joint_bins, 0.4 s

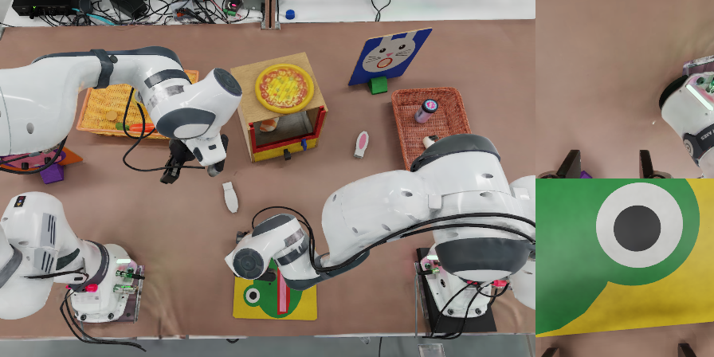R joints 81 35 4 -114 -40 140 -54, 97 47 3, 35 -6 -93, 12 99 -2, 84. L joints 92 5 -149 -133 12 92 38, 221 294 248, -21 55 -81, -95 7 29, 45. Camera -98 23 1034, 35 0 -94, -1 -100 -1

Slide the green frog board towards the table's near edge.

124 128 132 128 124 126 131 254 128 128 128 128 128 128 128 135
